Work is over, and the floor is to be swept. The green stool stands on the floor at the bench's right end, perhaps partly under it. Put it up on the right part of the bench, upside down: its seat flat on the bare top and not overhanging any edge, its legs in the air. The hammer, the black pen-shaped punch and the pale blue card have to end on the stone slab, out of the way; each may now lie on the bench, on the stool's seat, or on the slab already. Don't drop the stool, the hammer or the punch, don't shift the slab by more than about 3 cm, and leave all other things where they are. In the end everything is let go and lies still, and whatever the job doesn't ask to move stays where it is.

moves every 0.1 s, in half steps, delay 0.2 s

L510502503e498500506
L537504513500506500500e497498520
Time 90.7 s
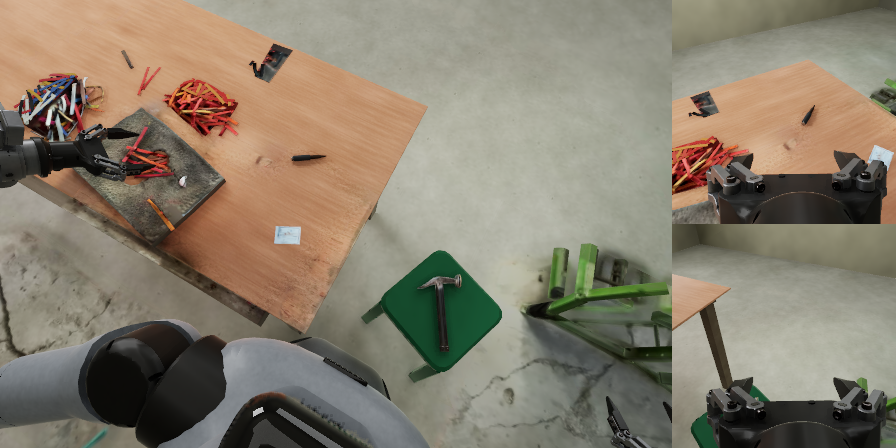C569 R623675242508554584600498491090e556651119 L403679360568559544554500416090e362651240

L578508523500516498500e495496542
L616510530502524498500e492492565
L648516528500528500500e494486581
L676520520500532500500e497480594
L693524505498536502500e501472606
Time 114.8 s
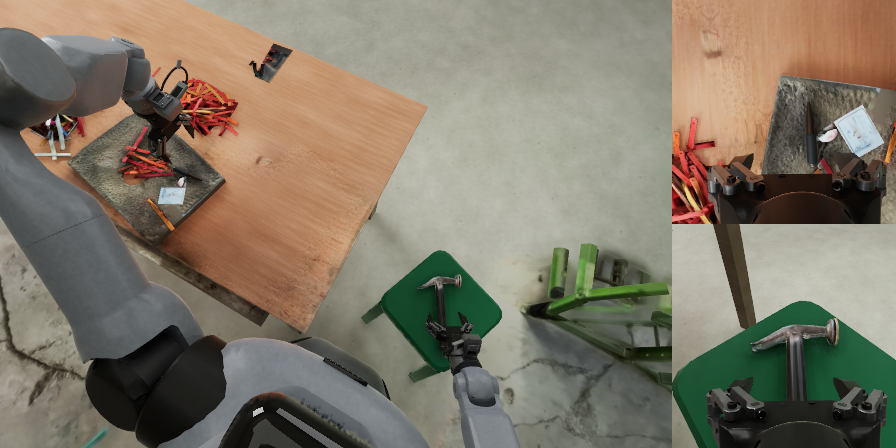C569 R583801296501569572600500498090e580697169 L401718383500600501449500414089e410581317

R504516524500498500478
R504518522498498500494
R505516520
R501516520
R501520518
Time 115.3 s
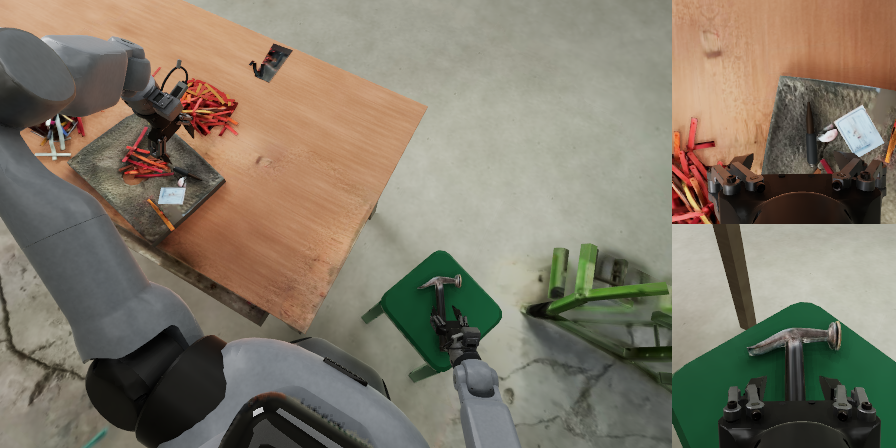C569 R584804301500569572600500499061e580699174 L401718383500600501449500414089e410581317

R501522520500498500500
R501518518
R501520518
R499520520
R499516512
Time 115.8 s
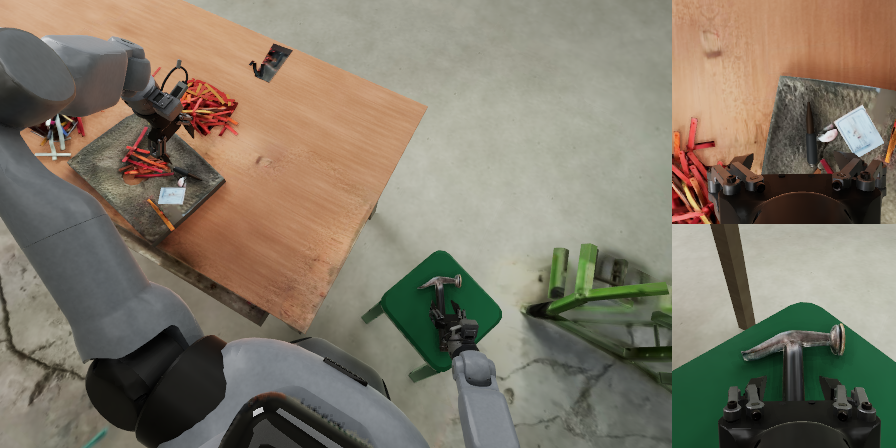C569 R584809306500569572600500500061e579702181 L401718383500600501449500414089e410581317

R501512510
R499514510
R499508508500498500460
R498504500500498500460
R500502498500500500460
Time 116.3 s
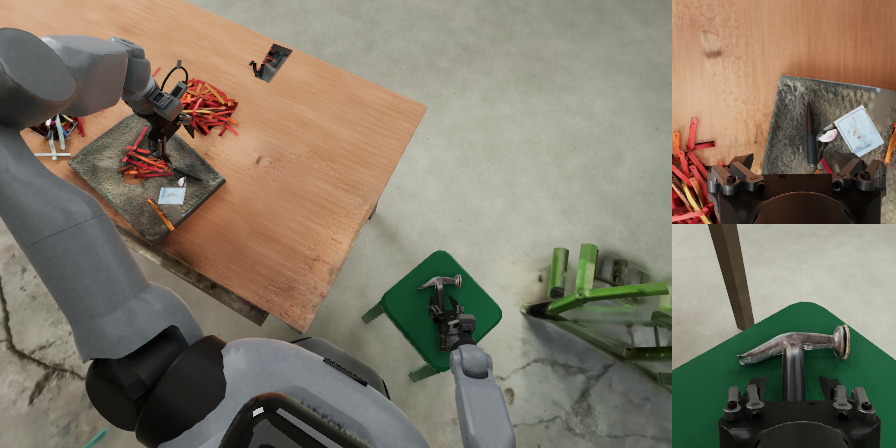C569 R584812310500569572600500500055e577704185 L401718383500600501449500414089e410581317

R500500498500500500470
R500500498500500500474
R500502498500500500474
R500502498500500500475
R500488498
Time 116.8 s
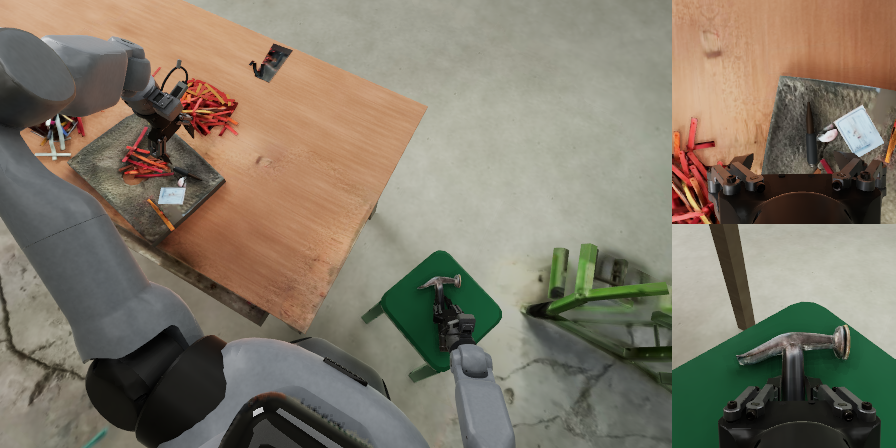C569 R584813310500569572600500501027e577704186 L401718383500600501449500414089e410581317

R500476498
R500466502
R503458512
R503462514
R505464510
R505462508
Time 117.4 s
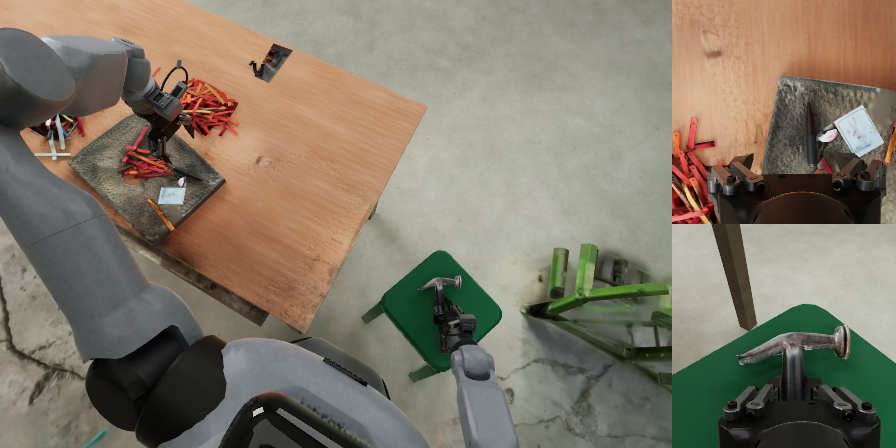C569 R583809308499570571600500501027e579702183 L401718383500600501449500414089e410581317

R505458510
R503456512
R503456510
R505458510
R505466510
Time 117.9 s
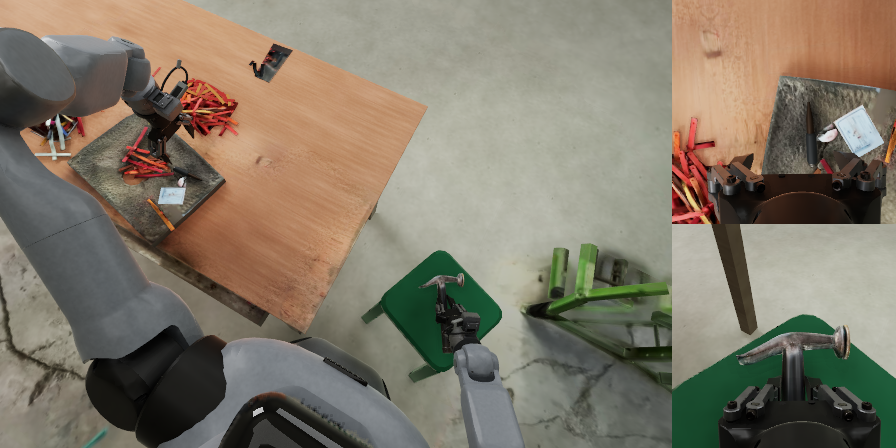C569 R583802308499570571600500501027e581700179 L401718383500600501449500414089e410581317

R505476510
R503486508
R505488508
R505488508
R505488508
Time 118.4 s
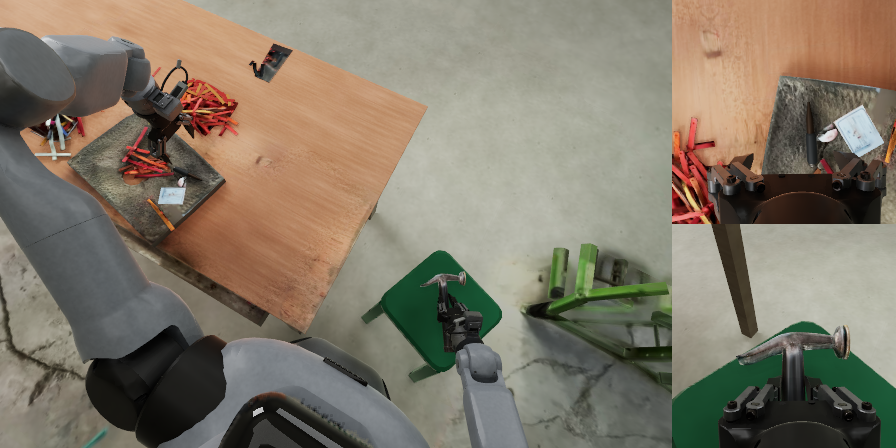C569 R583798309499570571600500501027e582699178 L401718383500600501449500414089e410581317

R505488508
R505488508
R502492506
R502496504
R502498502
R500498502
hold
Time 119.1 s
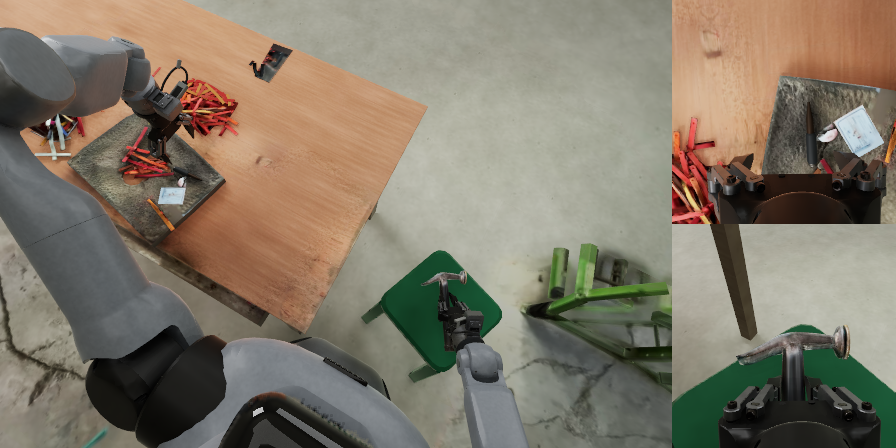C569 R584797309500570572600500501027e582699178 L401718383500600501449500414089e410581317

R496478522504500500490e509498507
R475422572512498503490e526490526
R443352628522494504490e548482549
R409298655531488508490e563470566
R379282635529484510490e569458571
R368298591521482511490e569450567
R369330549513482509490e560448560
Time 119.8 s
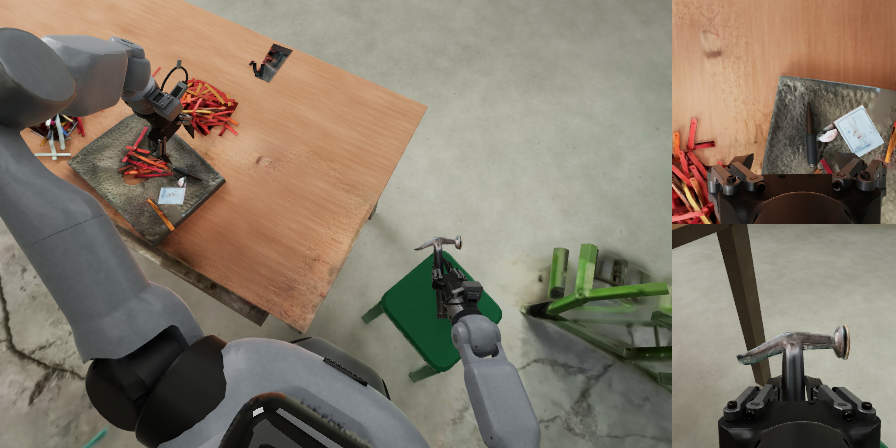C569 R572767333494558581600505503027e591694187 L401718383500600501449500414089e410581317

R391374518506484506490e547454547
R430426503502488502490e530470528
R470472498500494500490e511486511
R496496500
R500500500
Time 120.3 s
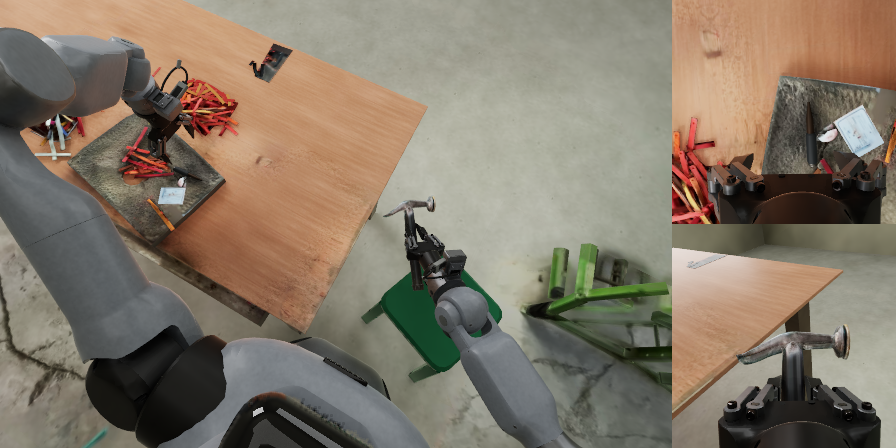C569 R548735342482551584598511515027e603684199 L401718383500600501449500414089e410581317

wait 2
R479492512500498502490e499502516
R420474534501494508490e492506561
R341450555499488514490e484506617
R273432556495478514490e471494666
R242428532490468503490e462466697
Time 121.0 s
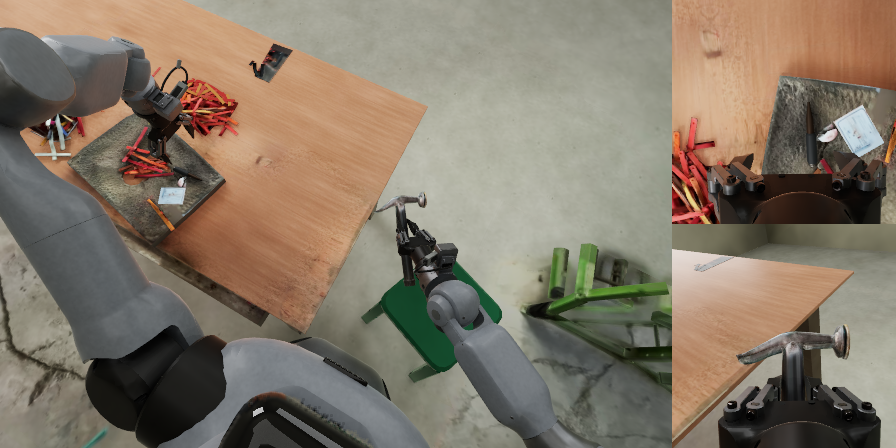C569 R538732346478551583598515516027e602683208 L401718383500600500449500414089e410581317

R245444496487462489490e450434706
R283470463488460475490e441410691
R344498445489464463490e437400659
R404512449493474462490e442408618
R454512469498484474490e461438569
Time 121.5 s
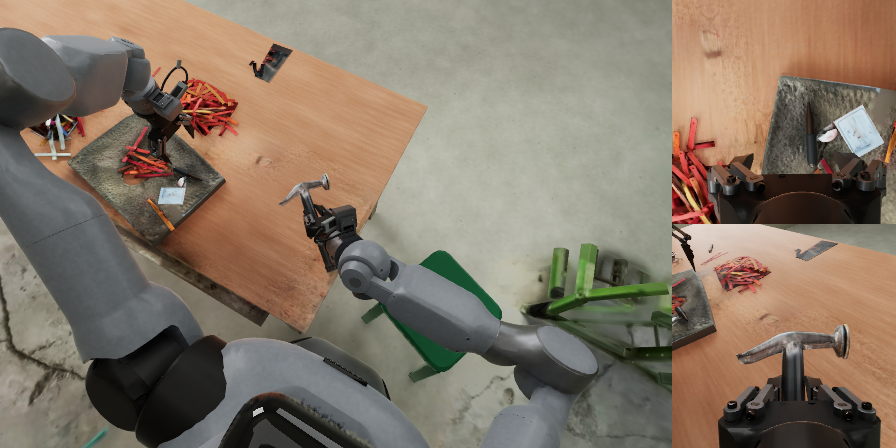C569 R479720345461563568590513541027e592673252 L401718383500600500449500414089e410581317

R489508491501494488490e484474527
R504504504
R502502506
R502500506
R502500506
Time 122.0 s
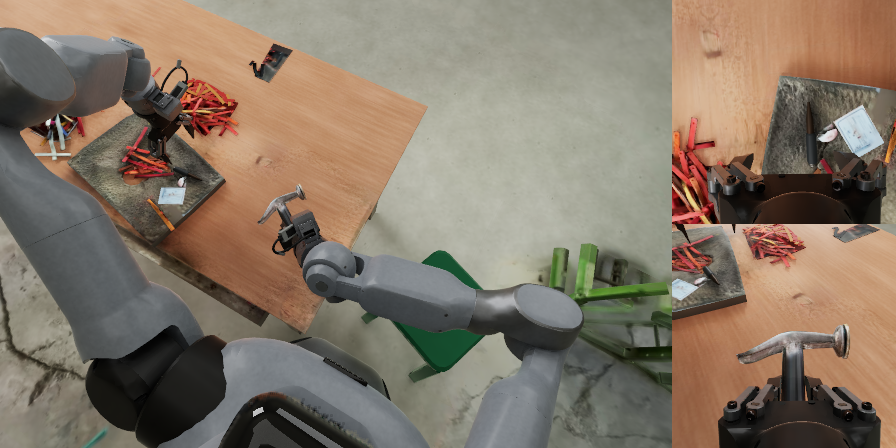C569 R470722338464569562587501549027e584661266 L401718383500600500449500414089e410581317

R500500506
R500500506
R500498504
R500498504
R500498504
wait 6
R500512502
R500524500
R500534498
R498534496e494498504
R498532498e494496506
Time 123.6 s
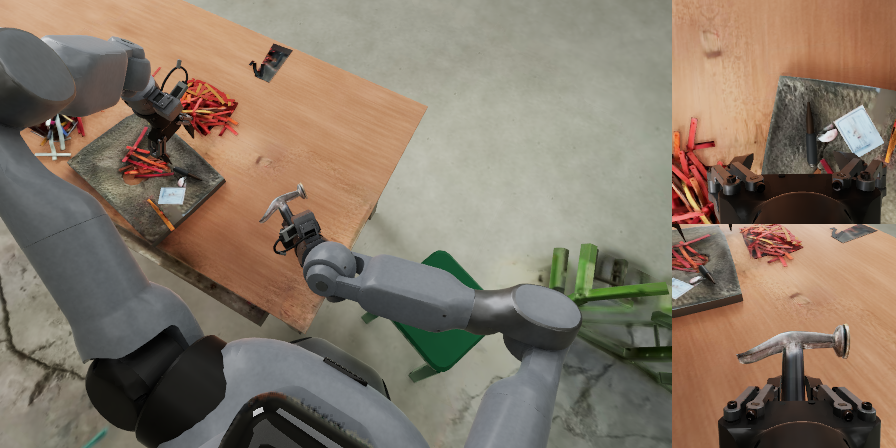C569 R470724340465569563587500549027e584662266 L401718383500600500449500414089e410581317

R500532498
R502532500
R500534498
R500526498
R500524498
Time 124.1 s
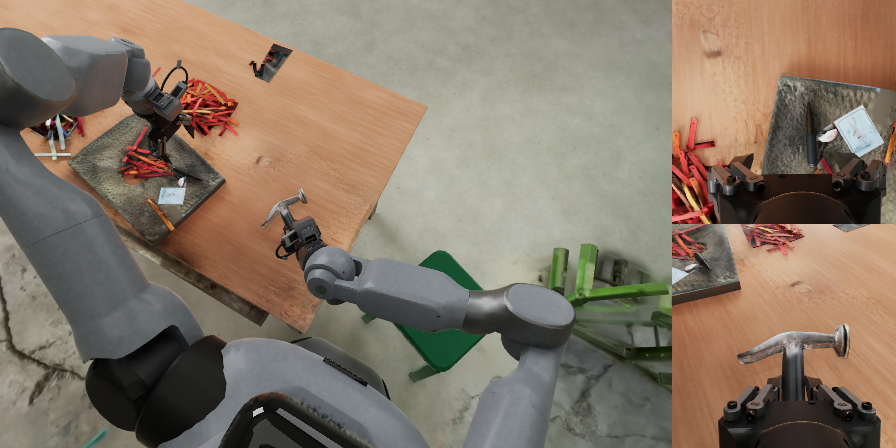C569 R470732340465569563587500549027e583663267 L401718383500600500449500414089e410581317

R498526498
R498520496498500498524
R498508496498500498524
R500502498500500500520e500510494
R506508496498500500506e503512492
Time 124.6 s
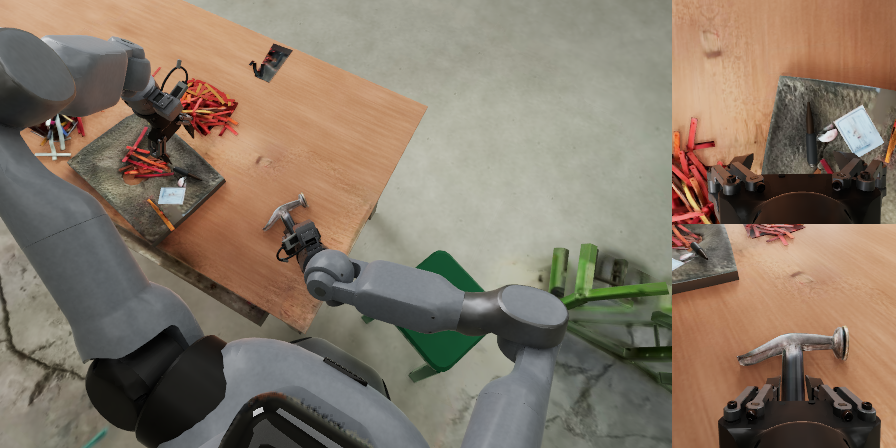C569 R470736340465569563587500549036e582664266 L401718383500600500449500414089e410581317

R505512492
R504510494
R503510492
R505498490
R507488485
R509480485
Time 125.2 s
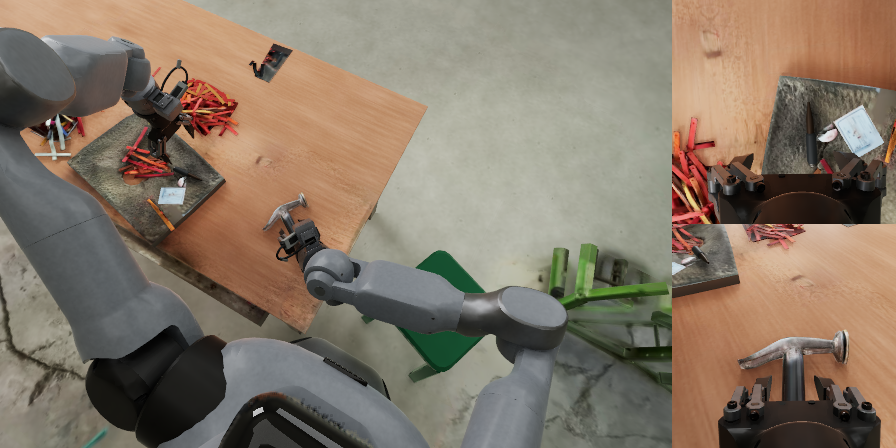C569 R469735340464569563587500549049e582665266 L401718383500600500449500414089e410581317

R511480485
R509482485
R509482485498500498540
R509482485498500498540
R509480485498500500530
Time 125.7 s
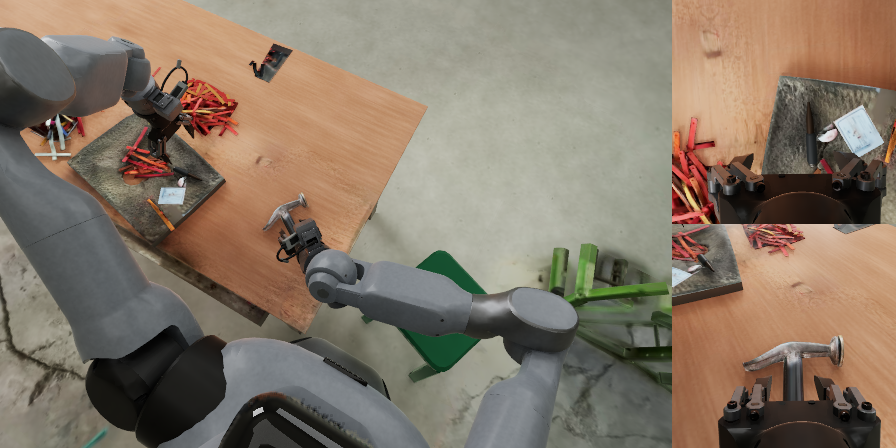C569 R471729338464569563587500549054e585663265 L401718383500600500449500414089e410581317

R509480483498500500512
R511480485
R509480485e510474505
R507492489e507474508
R508504493
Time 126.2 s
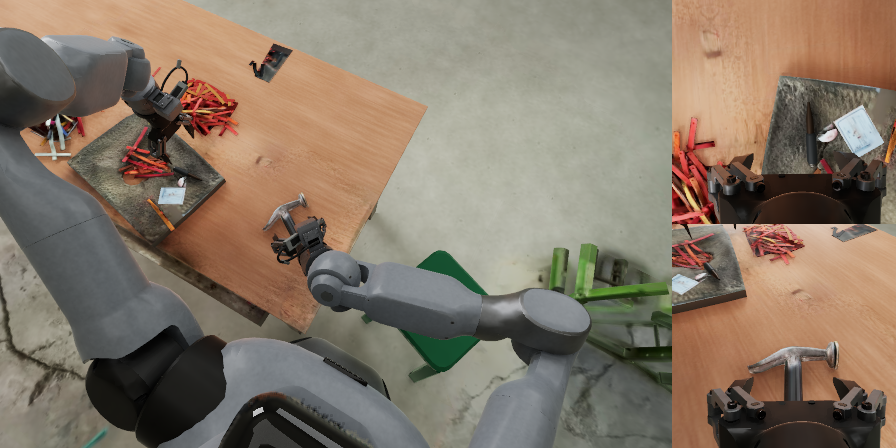C569 R472722335464569563587500549089e587660265 L401718383500600500449500414089e410581317

R505512492
R503510492
R504512494
R506512494
R506512494
R506512494
R506512494
R506512494
R502508496
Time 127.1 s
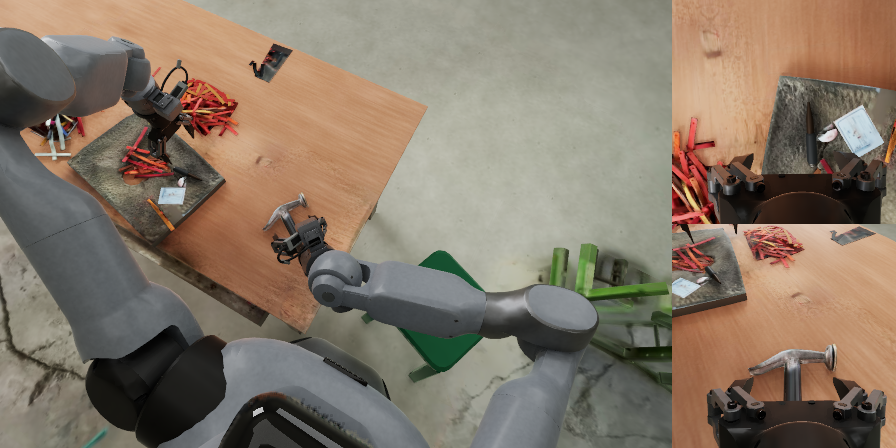C569 R472721335464568563587500549089e588657266 L401718383500600500449500414089e410581317

R502506496
R500504498
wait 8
R502502496497504508500e507510489
R503506492484514531500e527538458
R515504491472528560500e550570412
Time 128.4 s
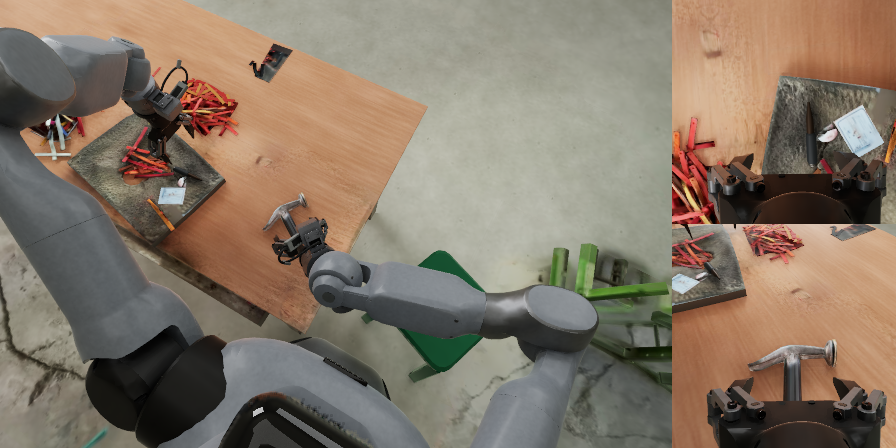C569 R473722334464569563587501549089e589659263 L401718383500600500449500414089e410581317

R544496503470542580500e563588367
R585490514474554586500e565588333
R634488525482562583500e555572314
R672490522493562573500e543546311
R691498515500560554500e532520327
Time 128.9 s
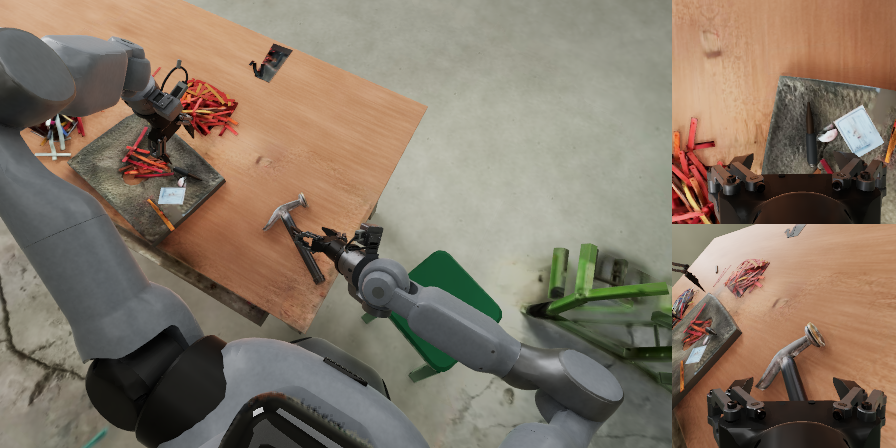C569 R485721335446554564577562514089e601674236 L401718383500600500449500414089e410581317

R668502500503548536500e519504366
R610498496503530518500e510496419
R546496497502512506500e504496468
R506490502
R500492502
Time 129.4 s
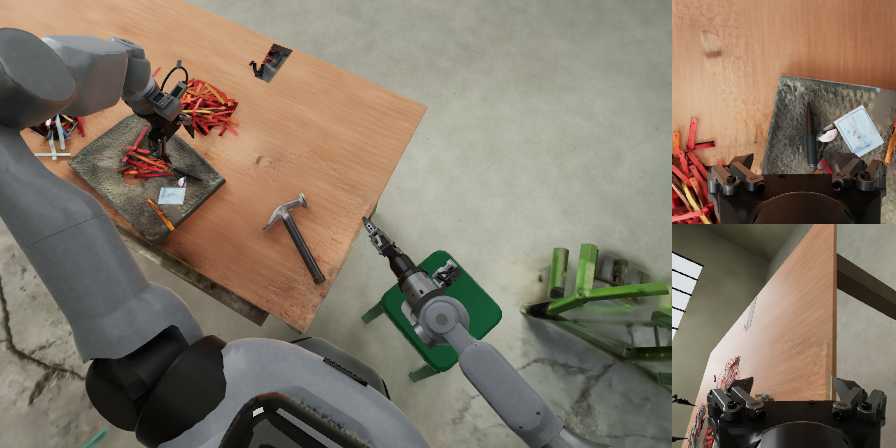C569 R522721337459536584550586487089e607679203 L401718383500600500449500414089e410581317

R502494502
R502494502
R502494502
R502494502
R502494502
R502494502
R502496502
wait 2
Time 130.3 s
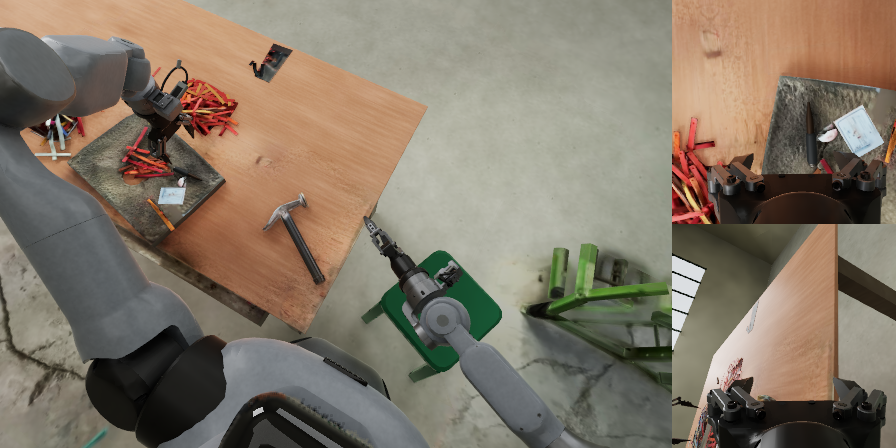C569 R523720337459535584549586488089e607680202 L401718383500600500449500414089e410581317

R502508502498502504500e496504496
R504534500495510516500e485520489
R510576493492520531500e468540476
R517620483487530539500e451556463
R534660466483540543500e436564450
R546690437481550541500e423566437
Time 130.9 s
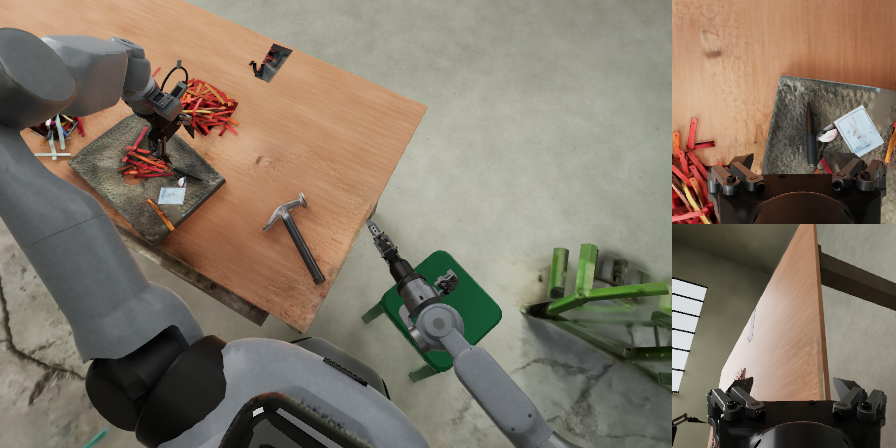C569 R524729337462531587533592481089e602685198 L401718383500600500449500414089e410581317

R557718400478558534500e413562424
R554726360476558526500e406552418
R550718326473556516500e408540414
R545696306472550506500e412526418
R529658310476542500500e423514429
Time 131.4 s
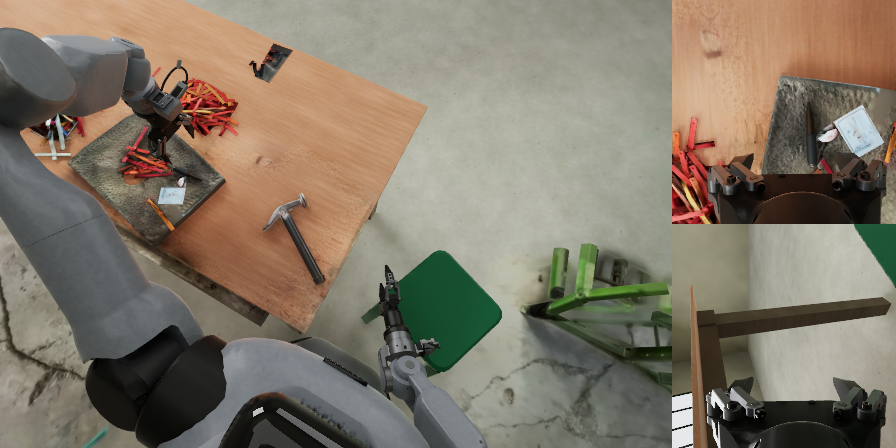C569 R538776314496538593490592462089e583699182 L401718383500600500449500414089e410581317

R519614340480530495500e440506446
R505566397486516497500e464502466
R505526460494508498500e485500487
R504506494
hold
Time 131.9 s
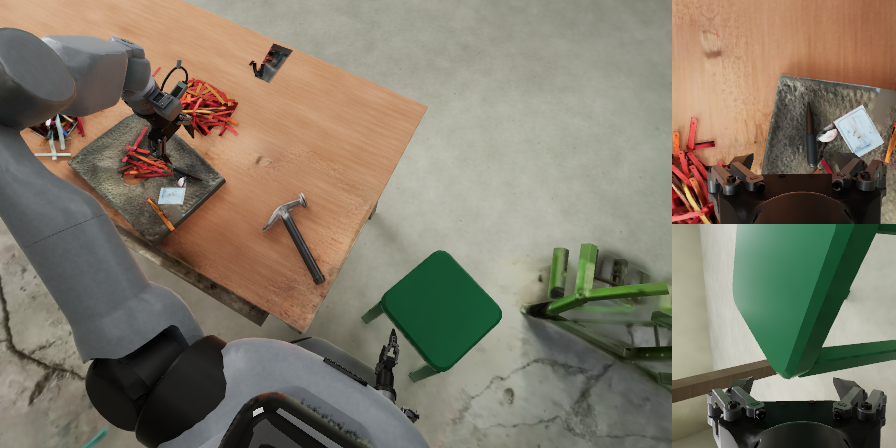C569 R544806278521552583478585452089e568702167 L401718383500600500449500414089e410581317

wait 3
R512504503502506500500e488506501
R542514499508522493500e452518503
R569530477511538485500e412530506
R574544439509546481500e390530508
R560546414501544482500e396522505
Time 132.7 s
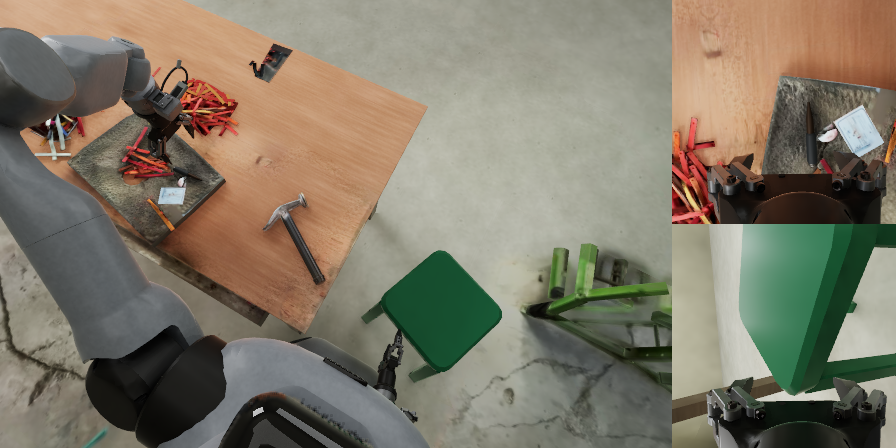C569 R550807278532547582476588459089e562705168 L401718383500600500449500414089e410581317

R533538424495530488500e430510503
R513518461498512496500e470504500
R505506488
hold
hold
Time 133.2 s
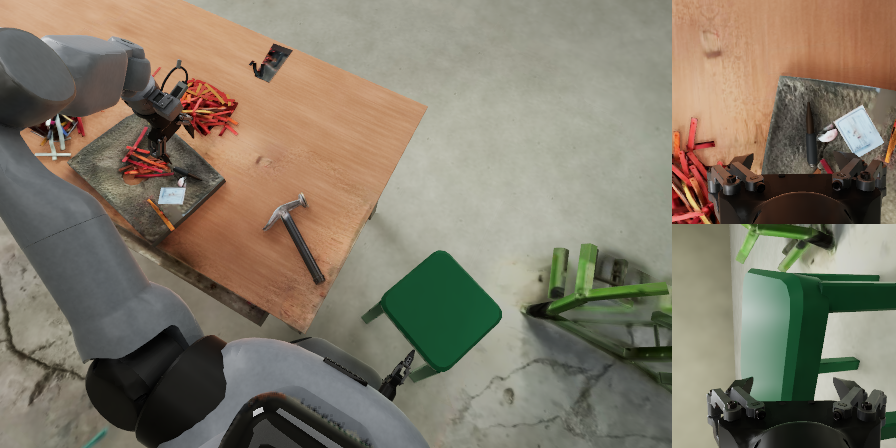C569 R560813265557540572476592468089e543709169 L401718383500600500449500414089e410581317

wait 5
L516502499502502500500e504496500
L556506496502506500500e516490501
L611510484502510500500e534480502
L658514467504516502500e550472503
L686518437504522504500e562466500
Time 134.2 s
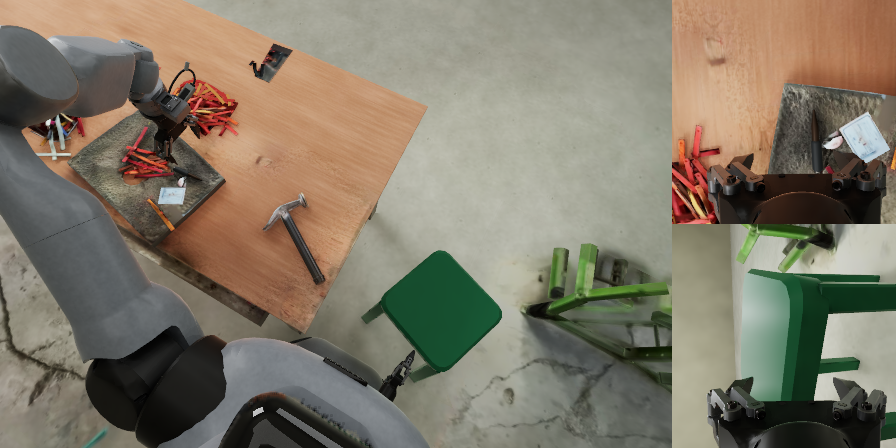C569 R560814264557540572476592468089e543709169 L408719384499600502448502415089e413580317

L698518406504530504500e570464499
L690518379504534506500e576464497
L668516356503536510500e578468495
L638512346503540512500e576472491
L602508349505540512500e569476489
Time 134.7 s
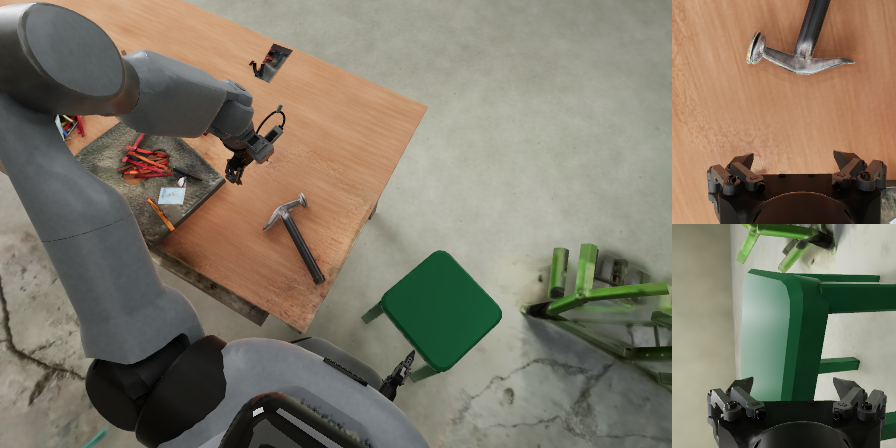C569 R560814264557540572476592468089e543709169 L452722367495599511431504428089e429572317

L569504365505534510500e559480488
L543502391503528508500e545486491
L519502430502518506500e528494494
L506502468500508502500e512498499
L501502490
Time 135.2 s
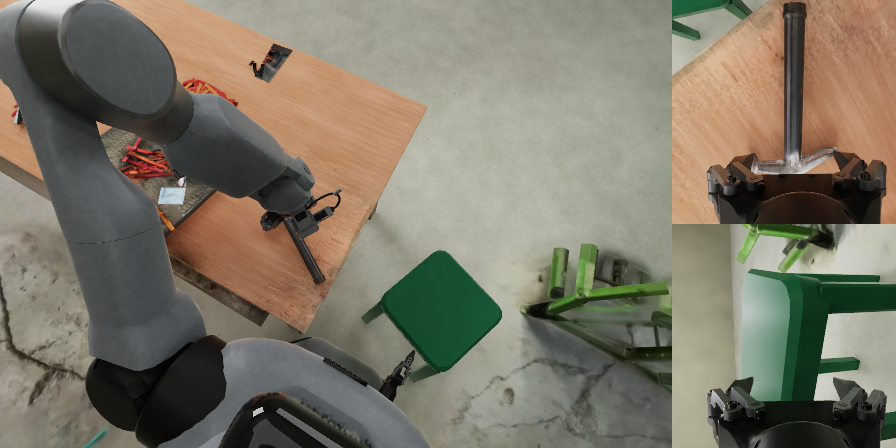C569 R560814264557540572476592468089e543709169 L472722338490598518413501450089e444566315

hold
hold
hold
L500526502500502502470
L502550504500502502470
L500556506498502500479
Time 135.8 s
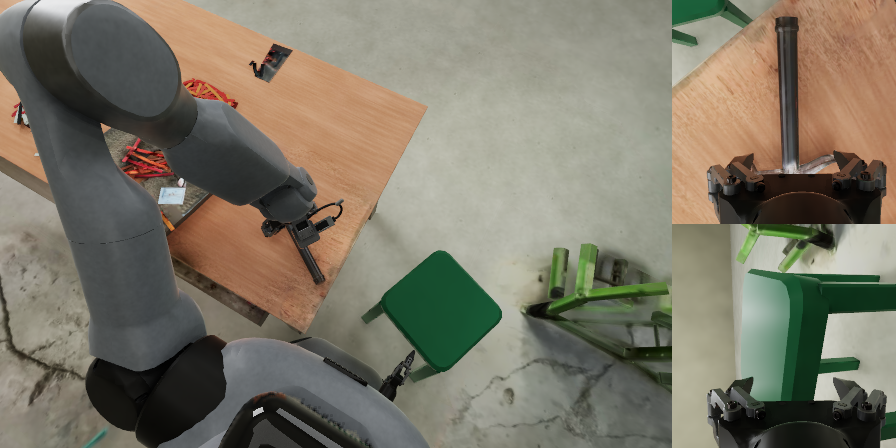C569 R560814264557540572476592468089e543709169 L473723335490598519412500452085e445567315

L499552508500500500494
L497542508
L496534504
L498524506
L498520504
